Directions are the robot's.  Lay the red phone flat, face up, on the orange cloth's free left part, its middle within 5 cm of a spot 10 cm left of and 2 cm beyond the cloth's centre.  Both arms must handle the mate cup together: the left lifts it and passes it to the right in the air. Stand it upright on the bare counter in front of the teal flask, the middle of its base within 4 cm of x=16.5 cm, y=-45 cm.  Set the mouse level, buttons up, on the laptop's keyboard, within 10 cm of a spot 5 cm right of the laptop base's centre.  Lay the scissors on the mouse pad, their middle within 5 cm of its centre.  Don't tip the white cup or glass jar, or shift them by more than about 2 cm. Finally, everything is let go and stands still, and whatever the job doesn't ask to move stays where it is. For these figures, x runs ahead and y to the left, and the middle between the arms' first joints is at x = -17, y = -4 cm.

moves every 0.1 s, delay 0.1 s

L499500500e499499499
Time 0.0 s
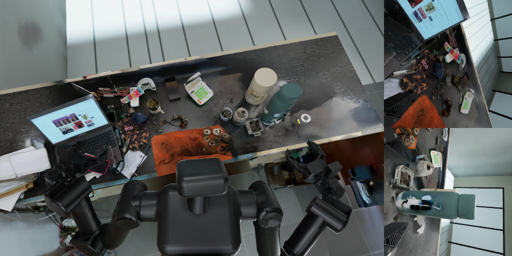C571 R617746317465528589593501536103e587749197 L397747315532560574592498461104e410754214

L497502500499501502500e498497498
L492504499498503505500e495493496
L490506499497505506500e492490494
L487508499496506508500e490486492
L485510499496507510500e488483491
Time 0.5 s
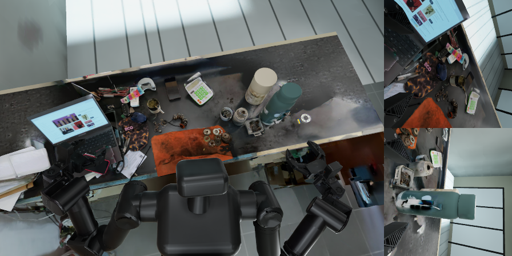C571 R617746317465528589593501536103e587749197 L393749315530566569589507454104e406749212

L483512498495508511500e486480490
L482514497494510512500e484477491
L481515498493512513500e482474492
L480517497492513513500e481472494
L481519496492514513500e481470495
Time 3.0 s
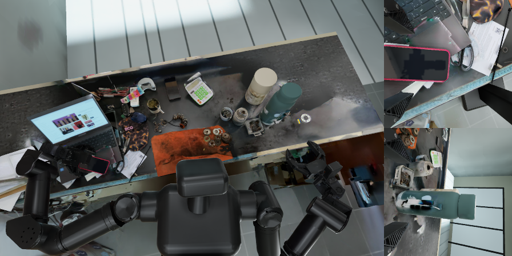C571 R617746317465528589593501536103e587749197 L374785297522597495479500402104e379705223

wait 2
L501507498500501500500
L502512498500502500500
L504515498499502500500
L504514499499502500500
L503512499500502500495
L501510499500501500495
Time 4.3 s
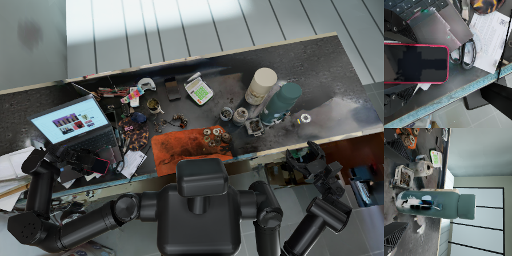C571 R617746317465528589593501536103e587749197 L376792296522597494475500403076e379705224

L500501500500500500460
L500500500500500500460
L500494500
L500488500
L501485502
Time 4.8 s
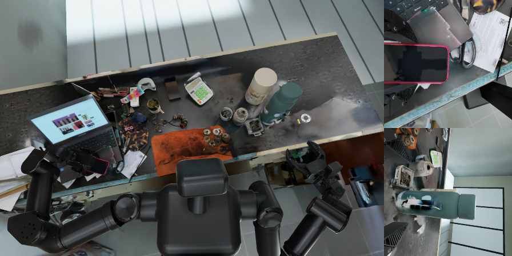C571 R617746317465528589593501536103e587749197 L375790296522597493476499403076e379705224

L501484502
L501484502
L502484503
L504484504
L506484505
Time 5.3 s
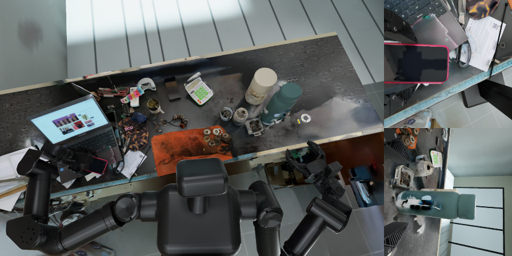C571 R617746317465528589593501536103e587749197 L376783296522597493476499403076e380704222

L506485505
L506485504
L505484504e500491499
L503489503e500490500
L501497500
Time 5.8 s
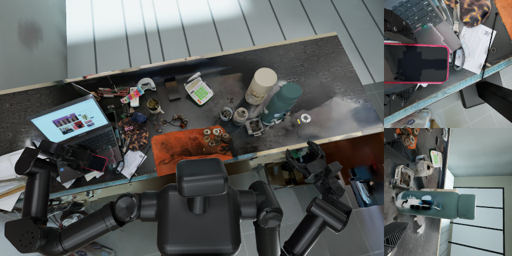C571 R617746317465528589593501536103e587749197 L378776297522597494476500403076e380703221

hold
L502499502
L501499502
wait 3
L504500505e499500503
L514502516500503499490e496500512
L530504530500506499490e492500526
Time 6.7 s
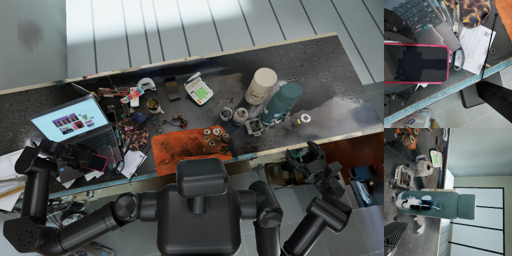C571 R617746317465528589593501536103e587749197 L380777300522597494475500403076e379702225

L547506541500509499490e491500538
L562508545499511499490e491501549
L576510545499513499490e493501558
L588512541499515499490e498502565
L596512533499516500490e504503570
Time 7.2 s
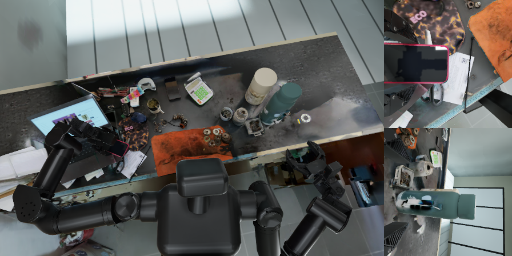C571 R617746317465528589593501536103e587749197 L416782324521597489457500409076e377702251

L599512522499516500490e510504570
L599512509500516500490e517504568
L593510498500516500490e522503564
L585507490501515500490e525503558
L573507485501513501490e526504550
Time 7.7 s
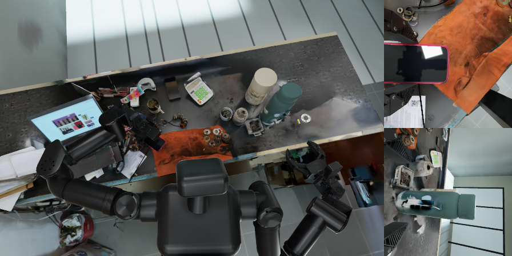C571 R617746317465528589593501536103e587749197 L460787327518597485438500422076e384704280

L558506482500511501490e525504540
L543505483500509500490e520503529
L525503488500506500490e512501517
L510501494e505501507
L502500499
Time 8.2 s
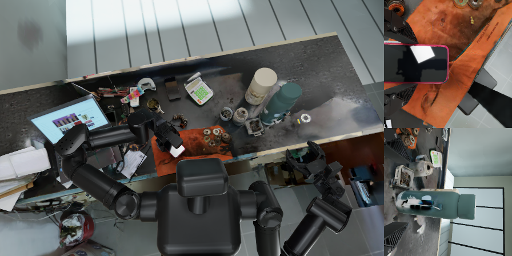C571 R617746317465528589593501536103e587749197 L475788322516597484430500429076e391705293

hold
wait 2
L500506500
L500512500
L499516499
L499516498
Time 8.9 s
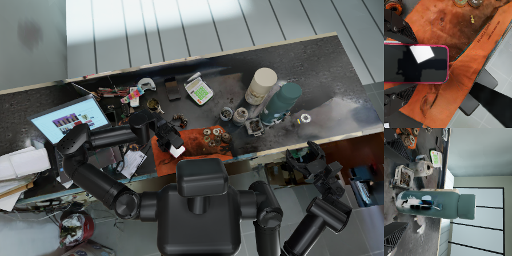C571 R617746317465528589593501536103e587749197 L475792323516597484430500429076e392707293

L500516498
L500513498
L500510499
L500508500
L499505499500500500520
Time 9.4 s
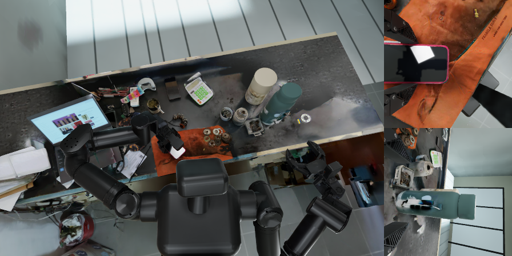C571 R617746317465528589593501536103e587749197 L475797323516597484430500429076e392708294

L499503499500500500520
L500501499500500500518
L500501499500500500509
hold
hold
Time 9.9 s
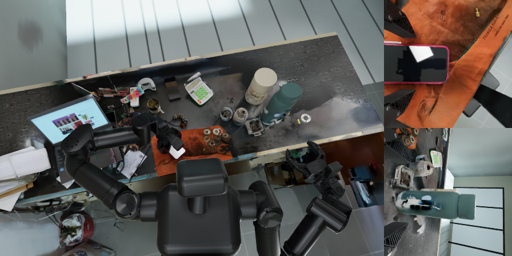C571 R617746317465528589593501536103e587749197 L475798323516597484430500429095e392708294

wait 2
L499495499500500500508
L499489499500500500508
L500484501500499500507
L500487502
L502488505501498500500
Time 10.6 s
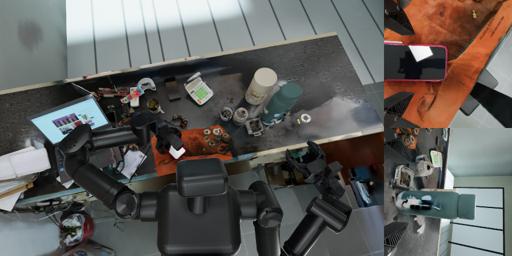C571 R617746317465528589593501536103e587749197 L475793322516597484431499428103e392707294

L503487506500495500500
L506485507500494500500
L506485507501494500500
L506485507501495500500
L506485507501495499500
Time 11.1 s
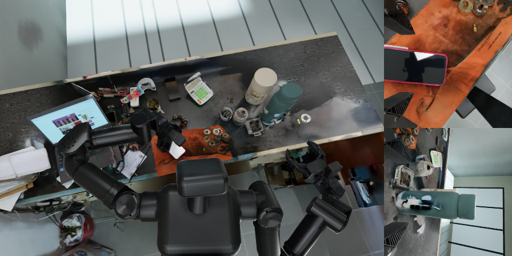C571 R617746317465528589593501536103e587749197 L477787325517597486439499421103e393705295

L505489506501496499500
L505489506501496500500
L506487506500495500500
L507484507500495500500
L506485507501494500500
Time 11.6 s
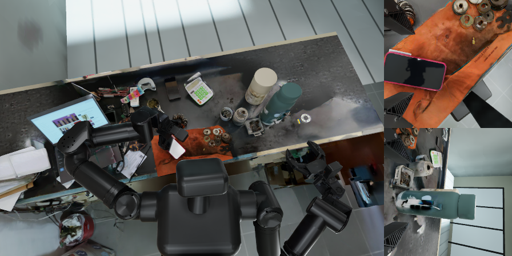C571 R617746317465528589593501536103e587749197 L479782327518597487446499416103e394704296

L506485507501494500500
L506485506501495499500
L505488505501496499500
L503494503
L502498502
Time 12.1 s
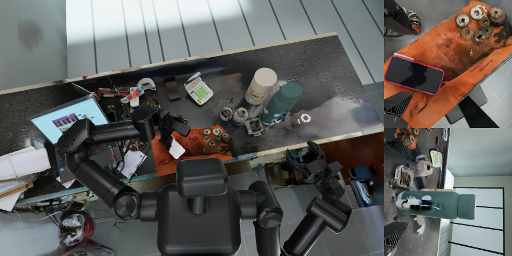C571 R617746317465528589593501536103e587749197 L481777329520597489453500412103e395702298

L501499501
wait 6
L499498506e501499501
L495497519500497500500e501500501
L488496536500492500500e501502501
L481495550500489499500e501503501
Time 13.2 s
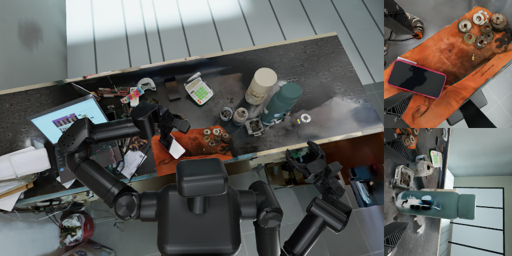C571 R617746317465528589593501536103e587749197 L478775340521597491458501409103e396702299

L472495558500487499500e501504501
L463494563500485499500e501504501
L457494561499484499500e501504501
L452495555499484499500e501504501
L451497546499486499500e500505500
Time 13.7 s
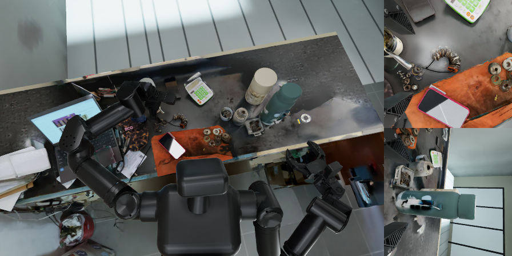C571 R617746317465528589593501536103e587749197 L461772367524597496480501402103e396704299

L454499535499488499500e500504500
L463500524498490499500e500503500
L476501513498494500500e500502500
L490501505e500502500
hold
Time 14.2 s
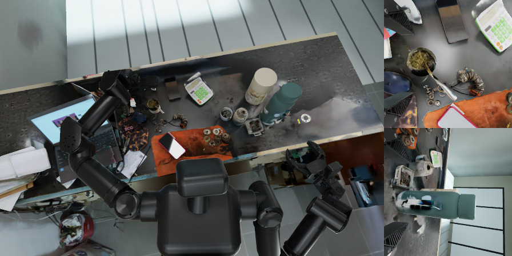C571 R617746317465528589593501536103e587749197 L445771378525597498494500400103e396705299

L500502499
L500502499
hold
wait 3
L501506500
L503512500500501500500
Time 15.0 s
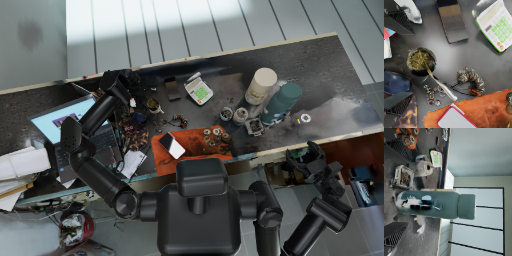C571 R617746317465528589593501536103e587749197 L445771378525597498494499400103e397706300

L505515500
L505516499500502500500
L504516499
L504517499
L503512500500501500500
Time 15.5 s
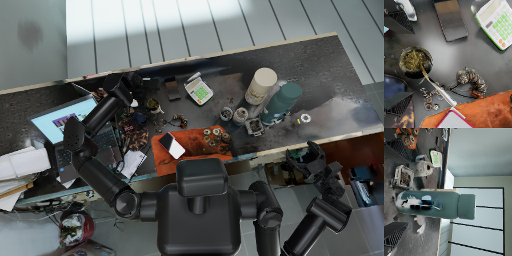C571 R617746317465528589593501536103e587749197 L448779378526597498491500400103e398708300

L503512499499501500495
L503514500500500500495
L504517498500500500495
L503516497
L503511498
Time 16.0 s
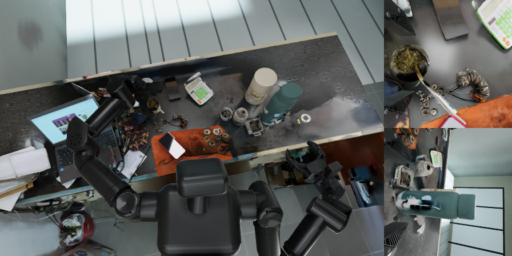C571 R617746317465528589593501536103e587749197 L449784378526597498491500400098e399710301

L501506499499501500460
L500503500500500500460
L499502500500500501460
L500501499500500501460
L500501498500500500460
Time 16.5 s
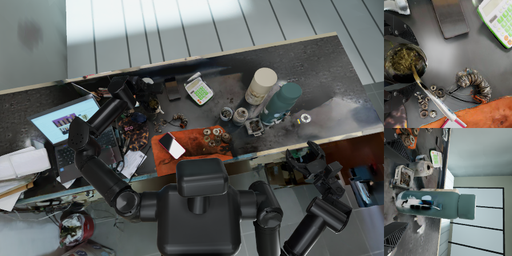C571 R617746317465528589593501536103e587749197 L450786378526597498491500400069e399711301

L500501498500500500460
L500501498499500500460
L500495499
L500489499
L500483501
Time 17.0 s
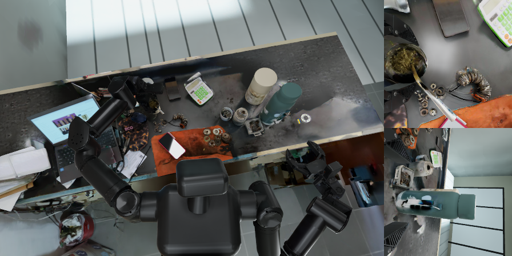C571 R617746317465528589593501536103e587749197 L450784377525597496491499400069e399710301

L501481501
L500481502
L500481502
L501481502
L501481502
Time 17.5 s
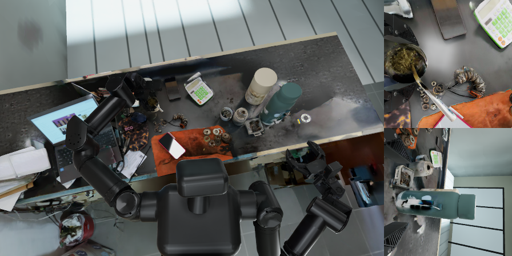C571 R617746317465528589593501536103e587749197 L450777377525597496491499400069e399708301

L501488501
L500494501
L500497501
L500497501
L500497501
L500497501
L500497501
L500497501
hold
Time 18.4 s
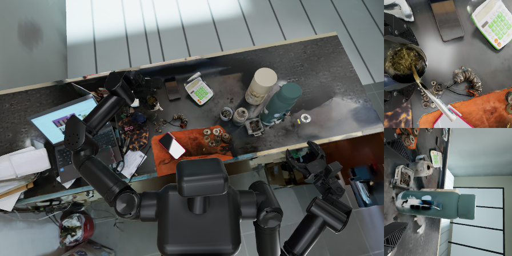C571 R617746317465528589593501536103e587749197 L450774378526597497491499400069e399706302

hold
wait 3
L519495496500504499490e504499504
L565482483500512498490e517496515
L616466459501523498490e533491528
L641457431501531498490e547487534
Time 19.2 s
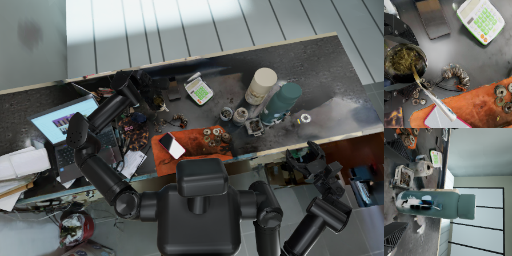C571 R617746317465528589593501536103e587749197 L472768371527596493477499403069e404705306

L587472451501521499490e531491521
L570476444501520501490e532490518
L563479433501519502490e535489517
L558480434502521501490e533489515
L522492473502508501490e515495506
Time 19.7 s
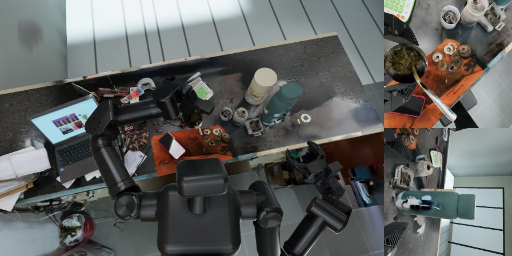C571 R617746317465528589593501536103e587749197 L511755340522596485443500418069e420700316

L505498495
hold
hold
hold
R497501503e501501501
R490503510501497501500e504503505
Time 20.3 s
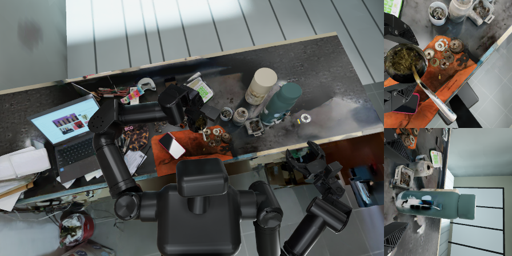C571 R617746318464528589593501537103e588750198 L513754338521597485442500418069e422699317

R478505521501494502500e508506510
R466506531502491503500e512509516
R453507537502488503500e514511520
R442507540503486503500e516512524
R431506540503484503500e517512526
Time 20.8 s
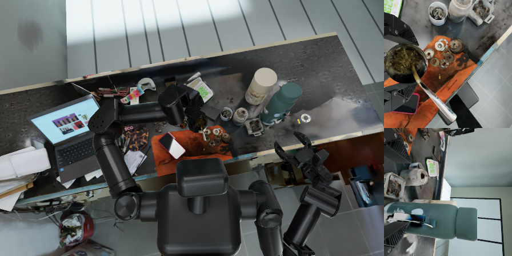C571 R596750334448523582585504553103e594753207 L513754338521597485442500418069e422699317

R422505537503483502500e518511529
R416504531502482501500e518510531
R412504523502481501500e518509532
R411505515501481500500e517506532
R413506505501482499500e516504530
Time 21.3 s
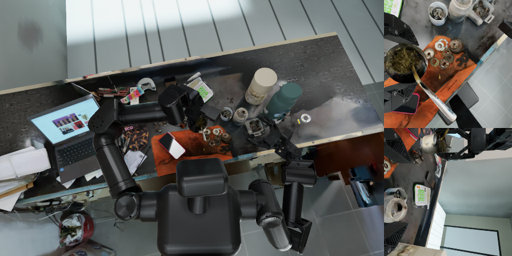C571 R555754346426521564566503575103e602757221 L513754338521597485442500418069e422699317

R418508497501483498500e515502528
R426509490501484498500e513501526
R435509486500485497500e512500524
R446510484500488497500e511499520
R458509484500490497500e509498516
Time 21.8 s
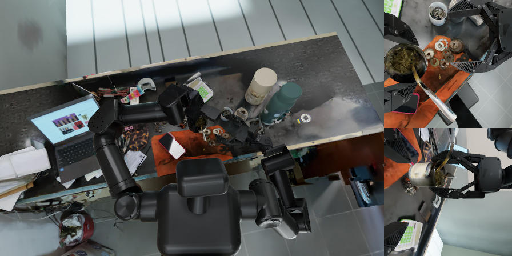C571 R523759340414525545546501589103e607758232 L513754338521597485442500418069e422699317

R469507486500492498500e506498511
R482504492500496499500e504499507
R492501496e502499502
R497499498
hold
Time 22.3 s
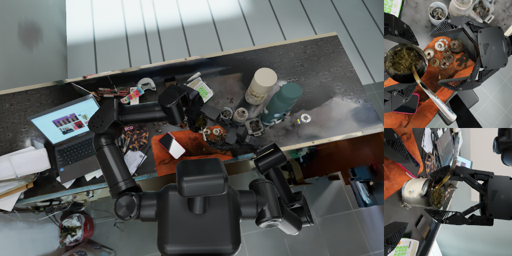C571 R517760337412526540542500591103e609758236 L513754338521597485442500418069e422699317

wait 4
R496500502500500500494
R493500504500500500494
R491500505500500500495
R492501505
R493501504
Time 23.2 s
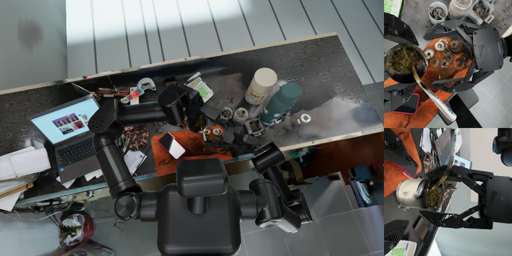C571 R513760338412526540541500591097e608759238 L513754338521597485442500418069e422699317

R495501504
R495501504
R496501504
R496501503
R496502504
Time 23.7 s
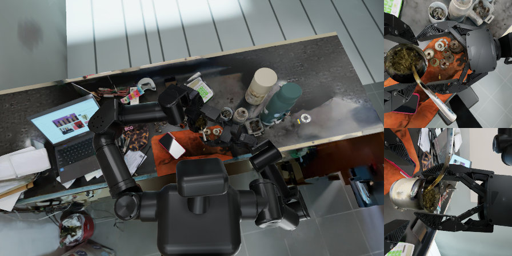C571 R510760339412526540541500591097e607760241 L513754338521597485442500418069e422699317

R496502503
R497501503
R497501503
R496501504
R496502503
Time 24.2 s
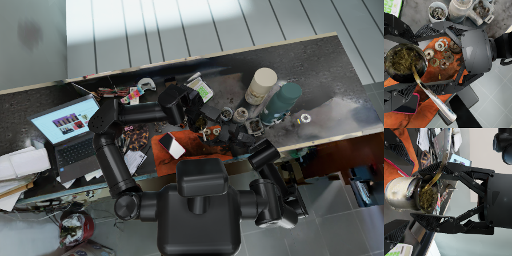C571 R508760340412526540541500591097e606761243 L513754338521597485442500418069e422699317

R497502503
R497502503
R497501504
R497501503
R499501502500500500460
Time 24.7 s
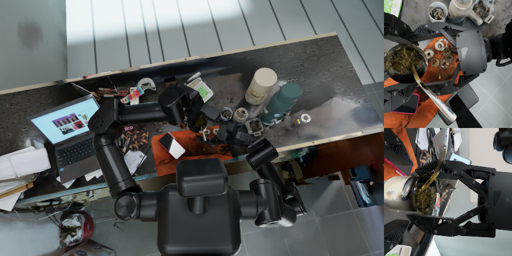C571 R506760341412526540541500591095e605762244 L513754338521597485442500418069e422699317

R500502501500500500460
R501502501500500500460
R501501501500500500460
R500501500500500500460
R500501500500500500460
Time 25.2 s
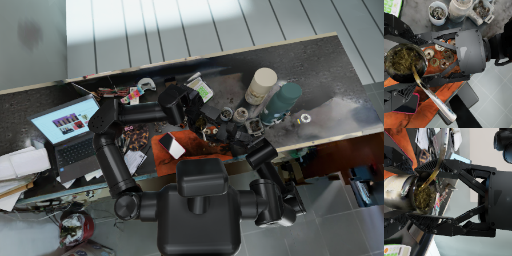C571 R506760342412525540541500591062e605762244 L513754338521597485442500418069e422699317

R500501500500500500460
hold
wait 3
L500500500500500500522
L500500500500500500522
L500500500500500500520
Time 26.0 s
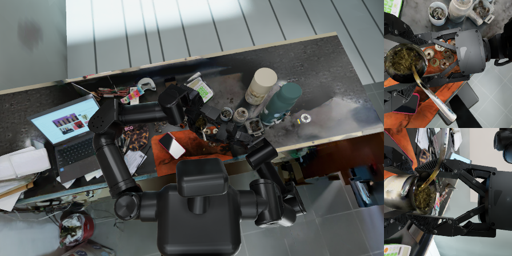C571 R506761341412526540541500591062e605762244 L513754338521597485442500418080e422699317

L500501499499500500510
R501498501
hold
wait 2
L498494501
L497488502
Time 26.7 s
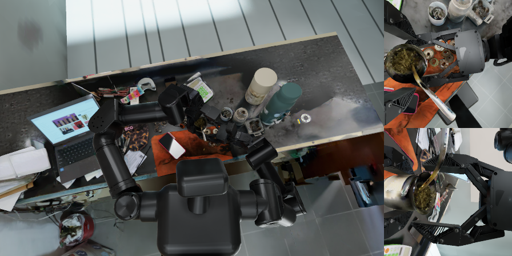C571 R506761342412526540541500591062e605762244 L512753338521596484442499419090e422699317

L497484504
L496484505
L496484505
L496484504e497483498
L496484504e497481497
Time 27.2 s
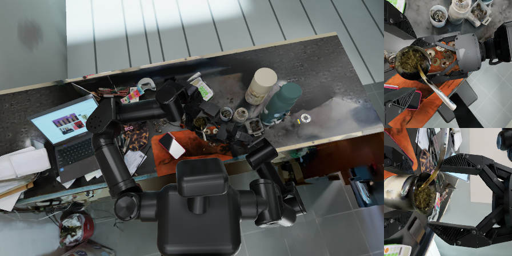C571 R506760342412526540541500591062e605762244 L512747338521596483442499419090e422695317

L495487506
L497494504
L498499502
L498500501
hold
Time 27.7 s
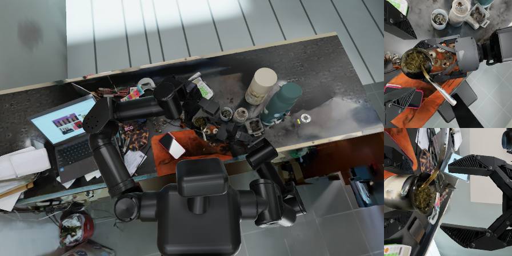C571 R506760342412525540541500591062e605762243 L510744340521596485442500418090e421692316

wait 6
R503500501500501501490e499500497
R514498504499503503490e497501488
R530499507499507506490e493501475
R549502510499511508490e490500461
R566509506498514508490e487496451
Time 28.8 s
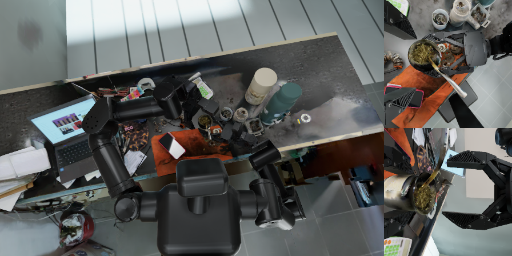C571 R517758344413518546548503588062e603761235 L510744340521596485442500418090e421691316

R583515501498518505490e486490443
R595521490497519502490e485483439
R600525478497519499490e484477439
R600526467497519496490e483471441
R592523459496517493490e484468447
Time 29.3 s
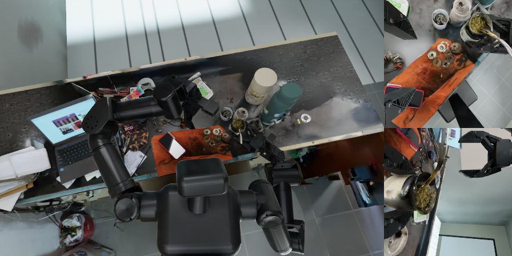C571 R561765338430516570571505570062e596754210 L510744340521596485442500418090e421691316

R578518457496514491490e486469457
R559511463497510492490e489473468
R536507475497506495490e494482481
R516505489498503498490e498492492
R504502496
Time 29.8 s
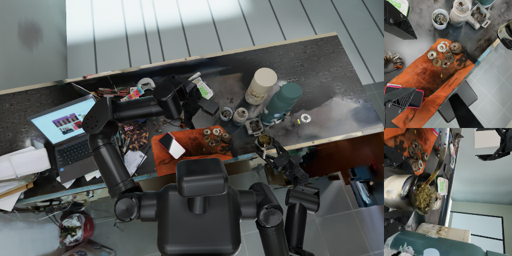C571 R586769324444526578581500558062e591744195 L510744340521596485442500418090e421691316

R501502499
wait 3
R509506503500502500490e501504504
R528519513500506499490e501515514
R547533525500510499490e502527527
R553540531501511500490e503533536
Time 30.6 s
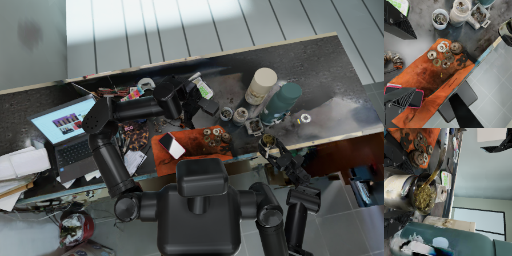C571 R597777329450527583586499552062e591748198 L510744340521596485442500418090e421691316

R546537530501510501490e503529536
R529525521500506502490e502520527
R512509511e501509513
R503501504
hold
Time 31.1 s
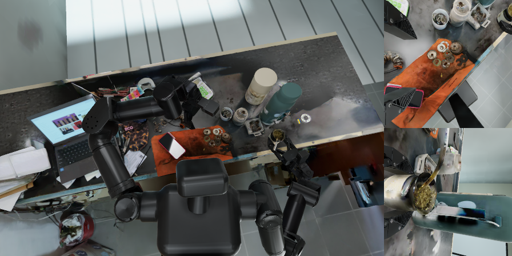C571 R610787337458526587590500543062e592757209 L510744340521596485442500418090e421691316

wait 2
R499506500
R499512500
R499510500
R500507500e509494497
R500506500e512492497
